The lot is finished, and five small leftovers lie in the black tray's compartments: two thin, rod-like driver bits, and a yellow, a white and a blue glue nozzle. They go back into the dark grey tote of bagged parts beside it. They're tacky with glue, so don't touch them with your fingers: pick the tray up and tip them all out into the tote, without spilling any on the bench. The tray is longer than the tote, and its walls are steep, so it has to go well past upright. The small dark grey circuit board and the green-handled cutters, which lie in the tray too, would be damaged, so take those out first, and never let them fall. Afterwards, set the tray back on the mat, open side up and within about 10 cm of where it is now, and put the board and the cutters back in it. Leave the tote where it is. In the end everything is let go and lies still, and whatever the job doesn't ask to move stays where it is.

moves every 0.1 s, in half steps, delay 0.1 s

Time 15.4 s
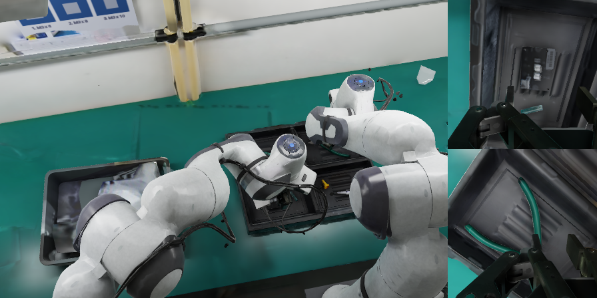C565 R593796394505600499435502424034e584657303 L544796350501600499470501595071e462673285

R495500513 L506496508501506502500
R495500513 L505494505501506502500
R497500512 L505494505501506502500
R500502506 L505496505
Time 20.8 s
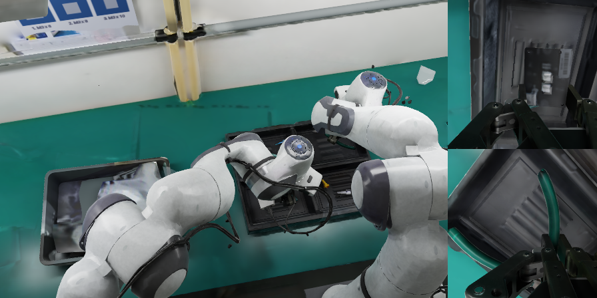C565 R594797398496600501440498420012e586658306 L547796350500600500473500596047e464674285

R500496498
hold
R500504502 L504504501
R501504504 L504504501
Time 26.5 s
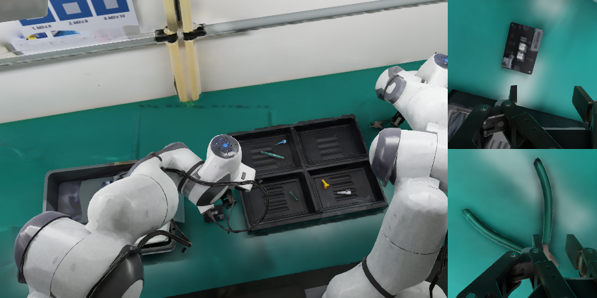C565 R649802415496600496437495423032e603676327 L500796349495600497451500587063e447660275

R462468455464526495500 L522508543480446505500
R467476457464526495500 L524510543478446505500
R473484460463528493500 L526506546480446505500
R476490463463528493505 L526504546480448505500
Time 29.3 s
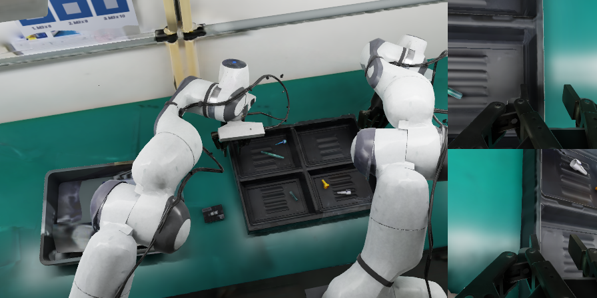C565 R622799400474577442412456481038e602696340 L510799386501594465402494481043e459702306

R503494495 L505492497495500495500
R503498495
R505498495
R505500495
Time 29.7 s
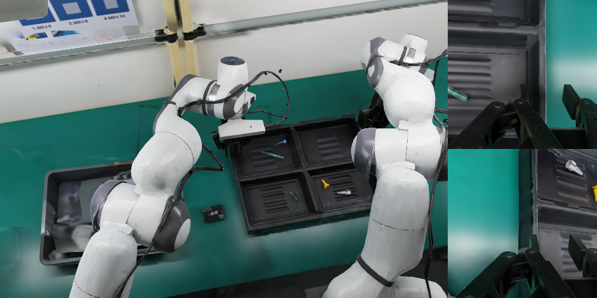C565 R622798400474577441411457483038e602696340 L511797385503593463402495480043e459702306

R505500495
R505500495
R503500497
hold
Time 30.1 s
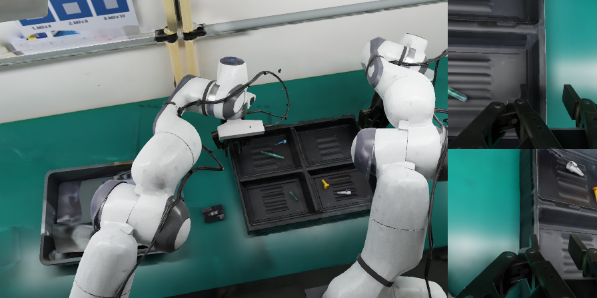C565 R622798400474577441411457483038e602696340 L511798385503593462402496481043e459703307

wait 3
R500510498 L501508496
R500518498 L503518497
R502542499 L503544497
R502566500 L503566497
R502574500 L504574501
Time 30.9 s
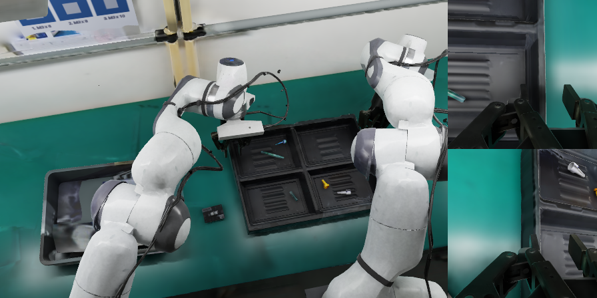C565 R623799399475576440411458483038e602696340 L510800385503592461402496481043e459704307

R501574504 L505572503
R498556508 L507552506
R500538510 L508534508
R499522514 L508516510
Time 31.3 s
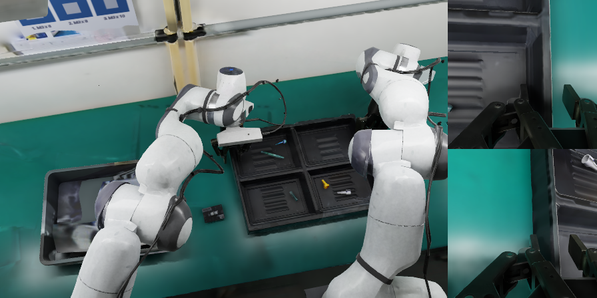C565 R623808398476575439411458484038e602700342 L510809384503592460402495481043e460708308

R500514516505500503500 L507506512507500498500
R498510516505500503500 L507504512507500498500
R498510516505500503500 L508504510
R498510516505500503500 L507504506
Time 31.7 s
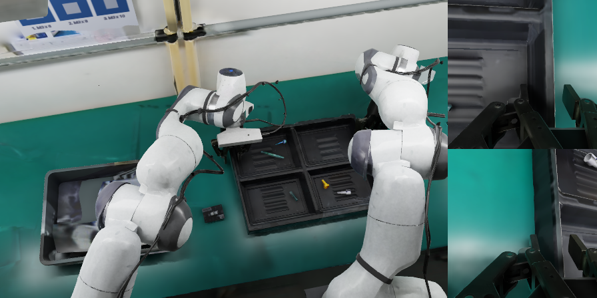C565 R623809398476575439411458484038e602701342 L510810384503592461402496481043e460709308

R498510516505500503500 L507504506
R500510515505500503500 L505504503
R501510511 L502504499
R500508506503500503462 L499504498500500502460
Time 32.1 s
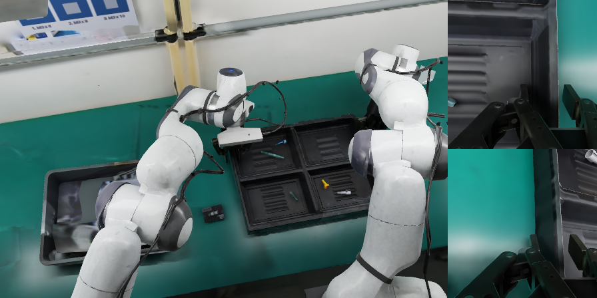C565 R623809399476576440411458483038e602701342 L511810385504593463402497481043e460709308

R499506504501500502462 L497506495500500502460
R498504501501500502463 L497504495500500502460
R496500501502500500477 L497502495500500502476
R496500501502500500480 L499502496500500502479
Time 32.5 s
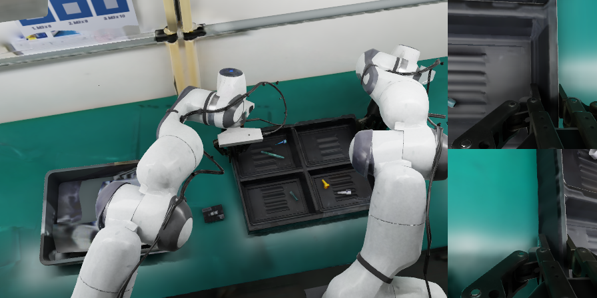C565 R623810400475577441411458483020e603702342 L511811385504593463402497481021e460709308

R496500501502500500480 L499502496500500502479
R496494501502500500480 L499496496500500502479
R496488501 L499490496
R496468501 L499472496
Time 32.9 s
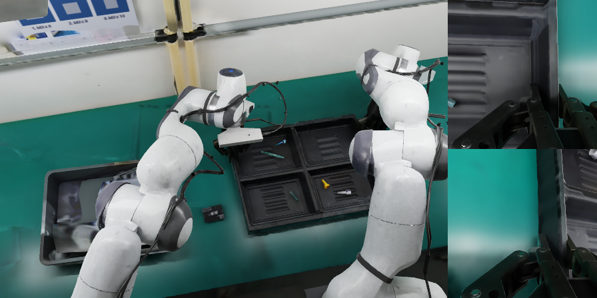C565 R623810400475577441411458483020e603702342 L511811385504593463402497481021e460709308

R496450501 L499452496
R496440501 L499442496
R495432497 L498438493
R494438490 L496450491
R494448484 L495466486
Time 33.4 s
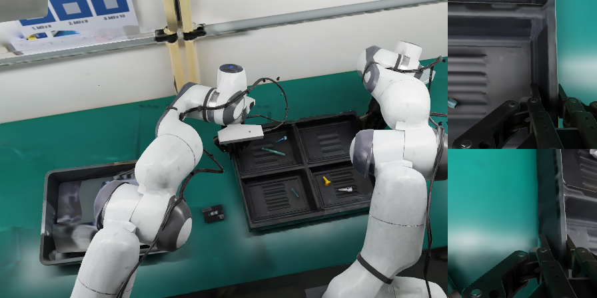C565 R624807402476578443411459482019e603701342 L512806387505593464402498481021e460707308

R493458480493500502490 L494480484
R492462475493500502490 L494486484495500503490
R492464475491500502490 L494488484495500503490
R492464475493500502490 L494488484495500503490
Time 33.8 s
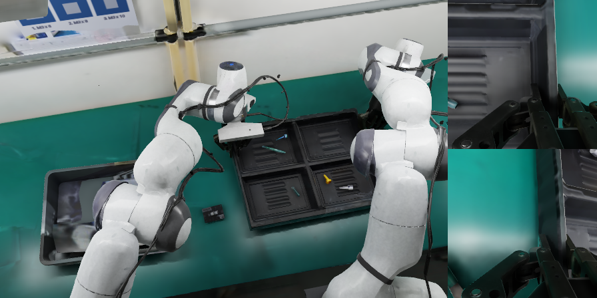C565 R624806403476579443411459481019e603700341 L512804387505593465402498482020e459705307

R493464478493500502490 L493490486
R494468482 L494494490
R495474486 L496500493
R495484488 L497506497
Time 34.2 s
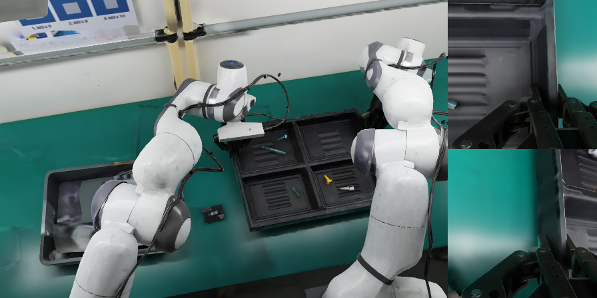C565 R623803401475577442411458482019e603699341 L511801385504593463402497482021e459704307

R494494490 L497510497
R495500495 L496510499
R497502497 L498506501
R500504502 L501504504
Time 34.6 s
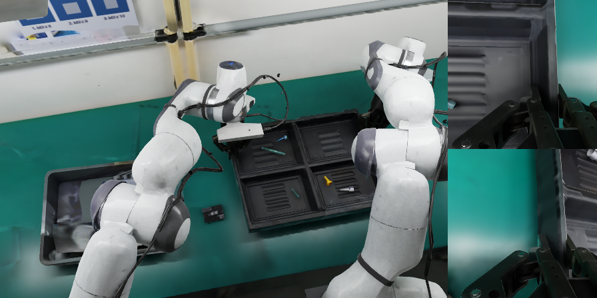C565 R623801399475577441411457483020e602697340 L511802384504593462402497482021e459703307

R501502504 L503502505
R501502504 L503502505
R501502504 L503502505
R501502504 L503502505
R501502504 L503502505
R501502504 L503502505
R501502504 L503502505
R501502504 L503502505
R495498503 L499496506
R491494504 L492492506
R475480502500502500490 L477478511
R459468500 L460464513
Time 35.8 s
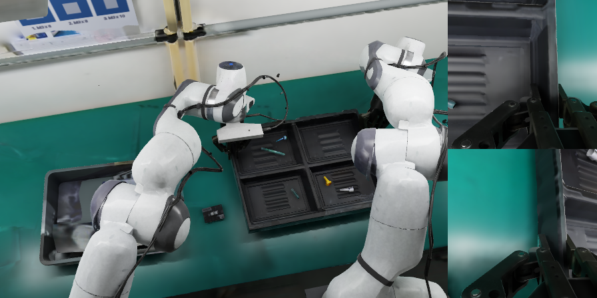C565 R623801399475577441411457482020e602696340 L510802384504592462402496481021e459703307

R441450498500506500490 L441446514500504500490
R426438490498508500490 L424432514500506500490
R416432483498510501490 L415424512500510500490
R410432482498510501490 L409422508500510500490
